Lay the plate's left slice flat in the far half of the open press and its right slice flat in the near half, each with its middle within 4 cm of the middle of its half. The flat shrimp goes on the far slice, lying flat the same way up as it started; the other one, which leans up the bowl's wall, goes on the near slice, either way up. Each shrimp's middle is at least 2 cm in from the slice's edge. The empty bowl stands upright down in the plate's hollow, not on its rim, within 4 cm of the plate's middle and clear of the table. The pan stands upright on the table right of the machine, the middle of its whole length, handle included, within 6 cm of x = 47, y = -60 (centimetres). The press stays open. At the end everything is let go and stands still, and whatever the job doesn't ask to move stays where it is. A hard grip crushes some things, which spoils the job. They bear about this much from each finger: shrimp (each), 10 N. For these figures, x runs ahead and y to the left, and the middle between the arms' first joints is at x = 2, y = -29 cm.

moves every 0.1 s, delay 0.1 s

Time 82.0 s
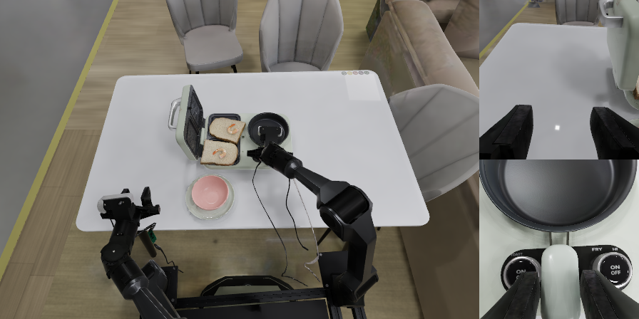C561 R522720379503585553600500493029 L420687331493538592600501508043

R501479499
R501470499
R501465499
R501461499
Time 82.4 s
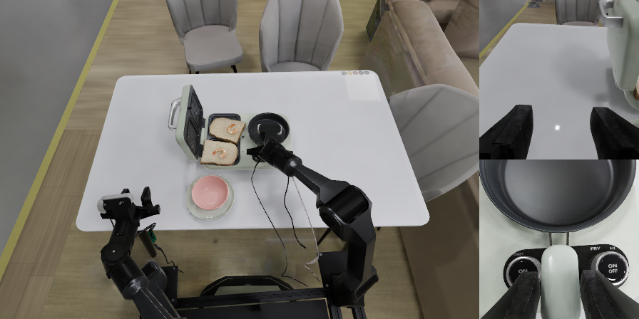C561 R522717379505586550600499492029 L420687331493538592600501508043

R501467500
R499474501503499501490
R499480501503498501490
R498482501503498501490
